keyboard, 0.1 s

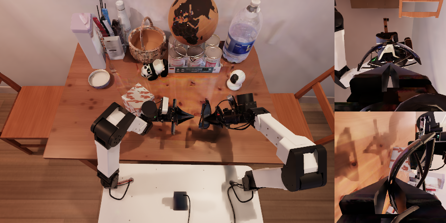R 162 783 381, -87 48 13, -47 -87 14, 7. L 98 764 389, 100 -6 -7, 7 0 100, 0. Camera 942, -1 88 48, 100 1 0

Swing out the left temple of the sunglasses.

R> d3 r1 w1 q1 j1 x7 L> d2 w1 e1
